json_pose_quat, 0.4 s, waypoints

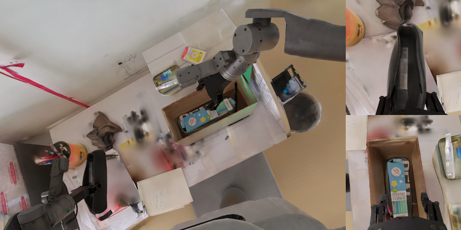R 369 -53 221, -2 56 -83, 100 2 -2, 62. L 253 420 136, 29 -10 -95, -14 -99 6, 45. Camera 156 -52 883, 29 15 -95, -32 -92 -24
{"right": {"position": [0.369, -0.053, 0.221], "rotation": [0.214, -0.672, -0.681, -0.199], "gripper": 0.062}, "left": {"position": [0.253, 0.420, 0.136], "rotation": [0.042, 0.986, -0.063, 0.151], "gripper": 0.045}}

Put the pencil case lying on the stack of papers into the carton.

{"right": {"position": [0.494, -0.083, 0.269], "rotation": [0.195, -0.800, -0.505, -0.258]}, "left": {"position": [0.311, 0.282, 0.208], "rotation": [0.126, 0.947, -0.253, 0.153], "gripper": 0.000}}
